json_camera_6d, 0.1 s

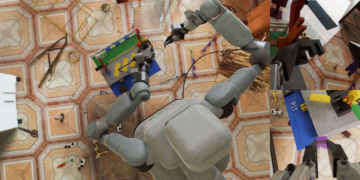R 189 -285 1081, -60 39 70, -24 -92 30, 15. L 66 -248 1041, 13 -88 46, 86 -13 -50, 69. Camera 1533, 0 -5 -100
{"right": {"position": [0.189, -0.285, 1.081], "rotation": [-0.763, -0.009, -0.646, -0.244, -0.922, 0.301], "gripper": 0.015}, "left": {"position": [0.066, -0.248, 1.041], "rotation": [-0.497, -0.461, -0.735, 0.858, -0.134, -0.496], "gripper": 0.069}}

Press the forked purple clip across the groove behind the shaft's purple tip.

{"right": {"position": [0.160, -0.306, 1.072], "rotation": [-0.722, 0.099, -0.685, -0.336, -0.916, 0.221], "gripper": 0.000}, "left": {"position": [0.066, -0.248, 1.041], "rotation": [-0.498, -0.461, -0.735, 0.857, -0.134, -0.497], "gripper": 0.070}}
